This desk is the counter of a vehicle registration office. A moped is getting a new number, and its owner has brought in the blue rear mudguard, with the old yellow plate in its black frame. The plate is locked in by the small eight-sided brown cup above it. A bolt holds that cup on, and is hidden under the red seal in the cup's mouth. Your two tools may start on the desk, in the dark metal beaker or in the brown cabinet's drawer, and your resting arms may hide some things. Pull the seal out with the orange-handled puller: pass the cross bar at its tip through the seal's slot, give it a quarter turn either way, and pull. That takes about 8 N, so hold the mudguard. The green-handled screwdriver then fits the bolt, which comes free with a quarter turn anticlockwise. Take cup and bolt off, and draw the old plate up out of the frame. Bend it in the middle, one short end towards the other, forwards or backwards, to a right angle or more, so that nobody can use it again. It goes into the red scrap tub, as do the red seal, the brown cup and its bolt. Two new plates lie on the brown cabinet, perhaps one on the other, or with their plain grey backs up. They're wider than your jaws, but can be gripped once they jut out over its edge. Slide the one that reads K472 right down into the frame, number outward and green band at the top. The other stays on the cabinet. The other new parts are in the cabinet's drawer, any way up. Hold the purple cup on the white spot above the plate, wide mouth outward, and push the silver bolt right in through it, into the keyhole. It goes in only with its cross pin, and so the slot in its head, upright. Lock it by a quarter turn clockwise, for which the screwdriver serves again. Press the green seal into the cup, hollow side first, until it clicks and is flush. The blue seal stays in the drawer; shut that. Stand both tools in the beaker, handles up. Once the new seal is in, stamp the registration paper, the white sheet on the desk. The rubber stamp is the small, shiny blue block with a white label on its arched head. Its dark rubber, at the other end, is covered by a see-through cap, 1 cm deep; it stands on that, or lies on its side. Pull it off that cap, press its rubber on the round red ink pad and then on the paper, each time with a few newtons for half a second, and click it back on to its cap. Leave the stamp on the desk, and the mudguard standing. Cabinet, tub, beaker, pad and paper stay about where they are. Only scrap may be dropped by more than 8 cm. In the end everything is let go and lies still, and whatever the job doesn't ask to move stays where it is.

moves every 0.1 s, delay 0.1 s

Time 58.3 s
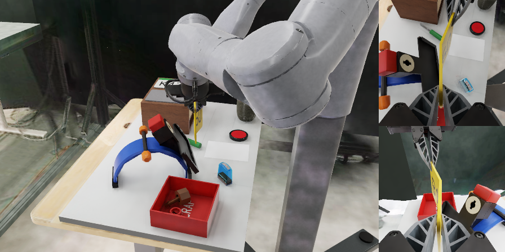C529 R508613490469534411407509536004e570530567 L504609462497588548600500508004e531543359

R515500497500519495497 L513501501500488501497e514510496
R514499496500519495497 L512501502500487502497e513509498
R513499495500519495497 L512502501500488502497
R513500493500519495497 L512502501500488501497
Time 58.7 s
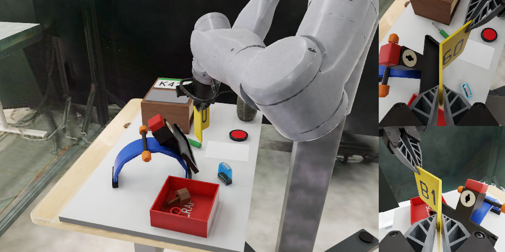C529 R512612488448537423421513560004e580528570 L508609463485587546596503527004e536547358

R512500493500519495497 L511502502500487501497
R511500492500519495497 L511503502500488502497
R511500492500519495497 L511503503500488502497
R510500491500519495497 L511503503499487501497e509515509
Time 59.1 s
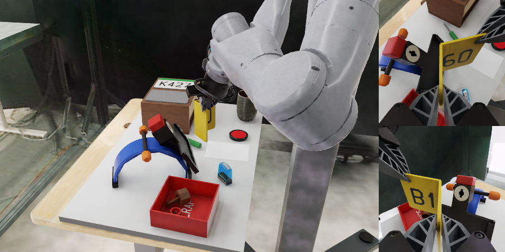C529 R515611486430541441442517580004e584529570 L510609464473587542590507544004e540553360

R509500490500519495497 L511503503499487501497e506514510
R508500489500519495497 L510503503499488502497
R507500488500519495497 L510503503500488502497
R506501491500510496515 L508503501500493500497e499505507
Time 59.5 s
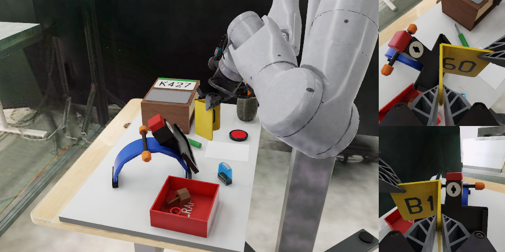C529 R517611483420545461465518592004e584533569 L513609465464586536581509558004e543558364

R504502495499502498515e502506498 L505503500e488494501
R507496501499500500511
R514492506 L497500498
R520489509 L499501498e488492499
